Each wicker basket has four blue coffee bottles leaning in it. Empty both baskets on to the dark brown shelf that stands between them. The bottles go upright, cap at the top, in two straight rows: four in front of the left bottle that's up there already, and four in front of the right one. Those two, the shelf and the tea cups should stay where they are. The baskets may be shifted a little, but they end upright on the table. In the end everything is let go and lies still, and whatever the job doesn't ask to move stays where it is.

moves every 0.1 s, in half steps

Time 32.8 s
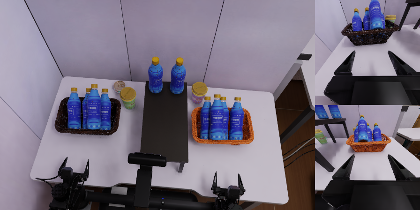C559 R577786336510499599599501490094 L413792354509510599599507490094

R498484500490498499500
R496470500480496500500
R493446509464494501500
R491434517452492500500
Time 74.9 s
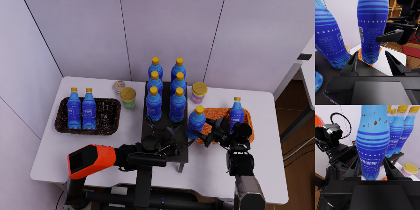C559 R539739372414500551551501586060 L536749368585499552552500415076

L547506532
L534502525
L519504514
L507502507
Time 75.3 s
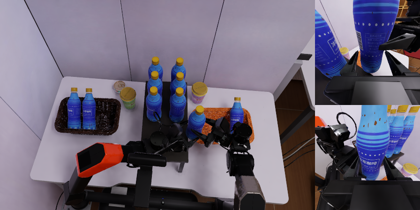C559 R539739372414500551551501586060 L542749372585500552552500415076

L500502504
hold
hold
hold
hold
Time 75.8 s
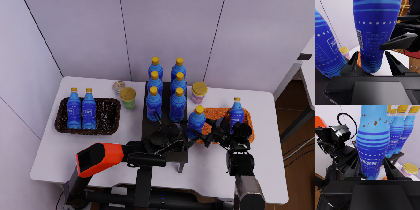C559 R539739372414500551551501586060 L542749372585500552552500415076

hold
hold
hold
L500500502500500500467
L498500502500500500467
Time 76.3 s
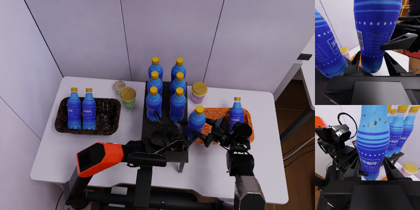C559 R539739372414500551551501586060 L542749372585500552552500415062

L498500502500500500480
L498500502500500500484
L500500502500500500484
L500500502500500502484
R500500500500500500522
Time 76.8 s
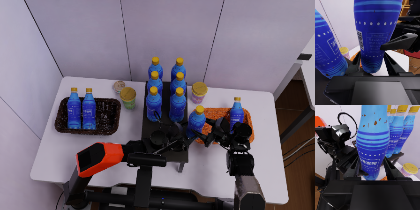C559 R539739372414500551551500586063 L542750372585501552552500415060

R500498500500500500522
R500500500500500500516
R500512500 L498472498503500492490
R500512502 L498474498503500492490
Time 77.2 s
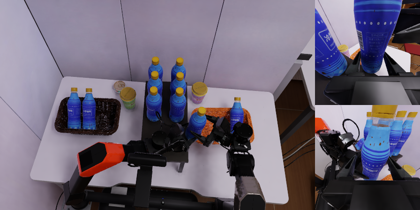C559 R539737371414499551551498586082 L543753373585504552552501415060

R500508502 L498474498501500494490
R500504502 L476482502502496496490
L455488510502490496490
L429488516504484496490
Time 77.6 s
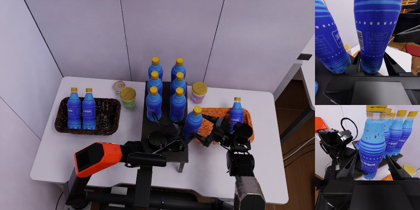C559 R539737371414499551551498586082 L538752374583502555555501417060

L417488517504480496490
L427488510502480496490
L444488501502480496490
L470498497502488496490
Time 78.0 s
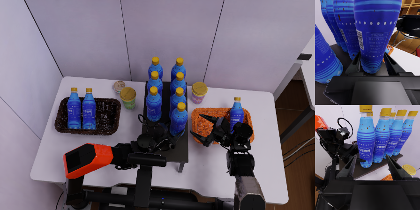C559 R539738371414499551551499586082 L525751377574501567567501426060

L492508495
L501510494
L502508496
L502504498
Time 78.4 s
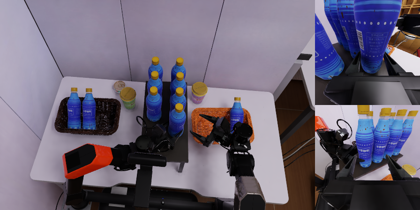C559 R539738371414499551551499586082 L524752377573500568568500427060

L504500498
L504500498
hold
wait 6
L500500500500500500514
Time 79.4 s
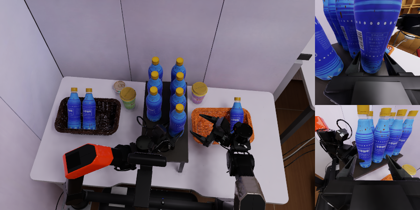C559 R539738371414499551551499586082 L524752377573499568568500427061

L500500500500500500514
L500502500500500502510
L502530500497500510500
L504530500497500510500
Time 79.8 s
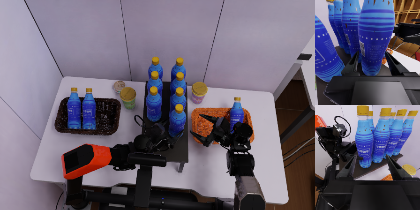C559 R539738371414499551551499586082 L523748376573496568568499427072

R500498500 L502522500499500506500
R507506513500510494500 L485512485
R514514529501518490500 L467506471
R530520548499532482500 L434496457498496502500
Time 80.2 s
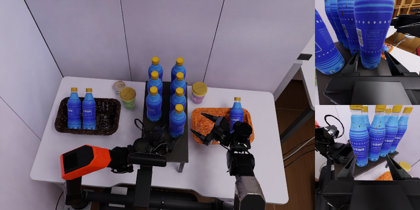C559 R540739374418502557557497582082 L522753374574500568568501426072

R541526563498542476500 L406484452496494502500
R552530566494544474500 L382492484489486509500
R560532565492546473500 L369500519485476513500
R569536558488548473500 L366506549481468518500
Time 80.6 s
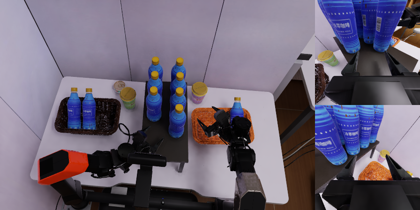C559 R551746387443518580579486560082 L502755370566511574574502433072

R570534550488548475500 L368510559479468518500
R576534542484548475500 L368510559477466516500
R577536534480548476500 L368510557477466514500
R578536522478548478500 L368510549477466514500
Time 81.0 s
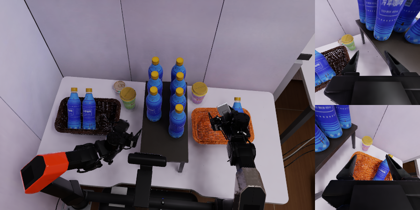C559 R570754396485538591593474526082 L474761382543536583588505453072

R575536514476546480500 L365512545475464512500
R575536504473546484500 L365512539473466510500
R572538496471546488500 L362512536473464510500
R565540487469546491500 L360512530471462508500
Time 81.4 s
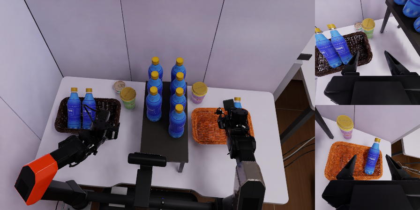C559 R584761396516553583594467503082 L452765388523554581595506469072

R560542479467548495500 L360516526468462507500
R548542476468544499500 L372520525470464506500
R540542477470540500500 L384526524472466504500
R527542482474532502500 L412538525478474504500
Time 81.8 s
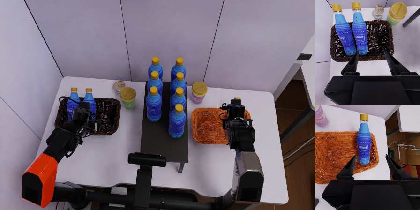C559 R596770390543570558590463477082 L426770393502571570600505492072

R519540484478526504500 L432546528482480503500
R510538495486518503500 L462542523490488501500
R505536508492510501500 L480536520494492500500
R503522508 L493522511
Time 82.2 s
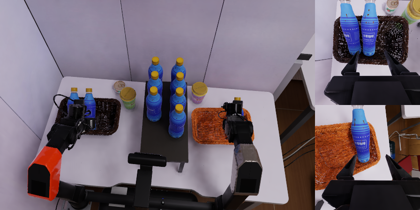C559 R598777389547575547588463471082 L419777397497576565600505499072

R500510502 L496510504
hold
hold
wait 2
R499518514 L495518514500500500491
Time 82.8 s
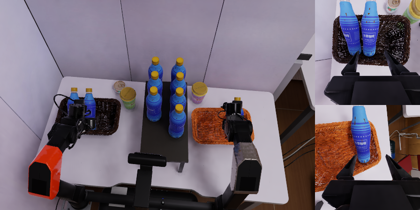C559 R598778390547575546588463471082 L419778398497576565600505499071

R498536528502498500500 L495536531500502500491
R503560540 L492562545498500500495
R508576546496496500500 L493574555
R511572539494498500500 L494570547
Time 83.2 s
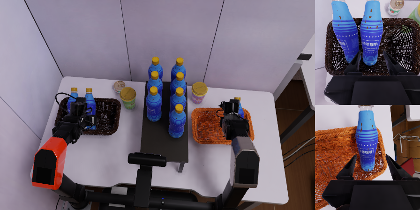C559 R598787397547574549588463471082 L418788407497575567600505498065

R512560527 L495560537
R510544521 L496544526
R509534517 L498532522
R505520510 L499518512
